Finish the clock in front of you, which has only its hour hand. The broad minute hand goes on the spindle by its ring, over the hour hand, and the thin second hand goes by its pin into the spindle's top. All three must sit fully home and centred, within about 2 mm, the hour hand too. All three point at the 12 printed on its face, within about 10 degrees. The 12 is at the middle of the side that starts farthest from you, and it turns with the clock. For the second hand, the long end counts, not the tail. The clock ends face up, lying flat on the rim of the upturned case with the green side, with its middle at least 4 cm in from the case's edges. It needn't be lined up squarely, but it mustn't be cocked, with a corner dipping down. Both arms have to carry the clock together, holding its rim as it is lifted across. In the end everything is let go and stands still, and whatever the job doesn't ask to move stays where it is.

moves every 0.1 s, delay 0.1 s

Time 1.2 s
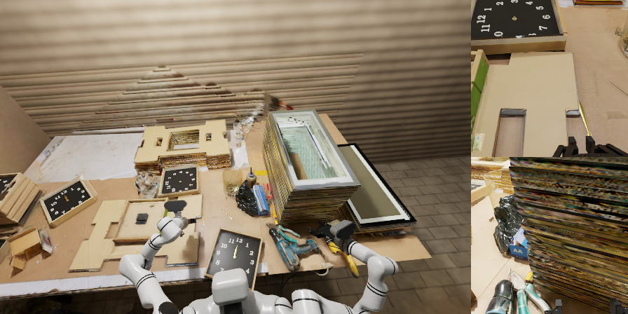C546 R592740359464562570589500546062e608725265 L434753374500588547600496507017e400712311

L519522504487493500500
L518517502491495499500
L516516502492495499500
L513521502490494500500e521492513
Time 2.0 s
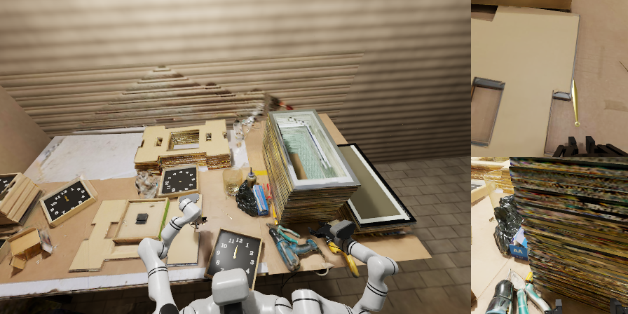C546 R592740359464562570589500546062e608725265 L444769376496597522597499524017e415708321

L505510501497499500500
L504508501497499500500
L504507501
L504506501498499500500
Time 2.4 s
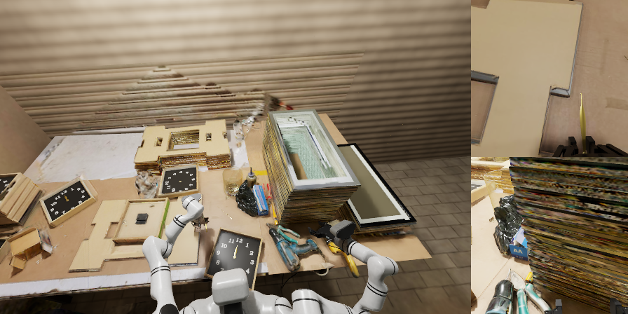C546 R592740359464562570589500546062e608725265 L445772376495598519597500525017e418708322

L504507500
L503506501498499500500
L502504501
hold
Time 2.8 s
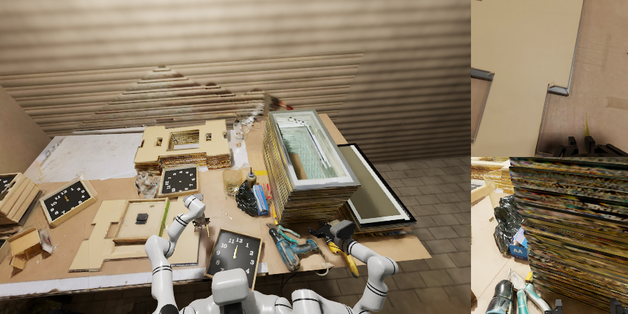C546 R592740359464562570589500546062e608725265 L446774376495599516596500526017e420708323

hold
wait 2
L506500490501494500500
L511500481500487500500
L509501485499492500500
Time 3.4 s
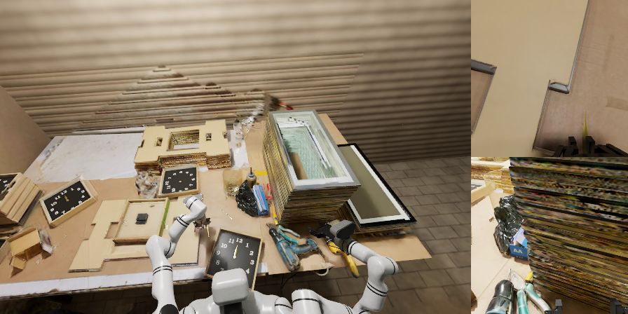C546 R592740359464562570589500546062e608725265 L449774373494598516593500536017e421709323

L507501488500493500500
L508500486500490500500
L509501484500492500500
L505501491500496500500
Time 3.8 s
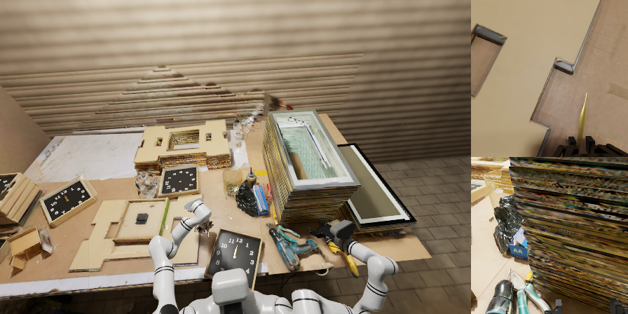C546 R592740359464562570589500546062e608725265 L452774367492598516588500547017e422711323

L504503493500497500500e498496500
L503504493500494500500e498495501
L504502494500495500500
L504501495500496500500
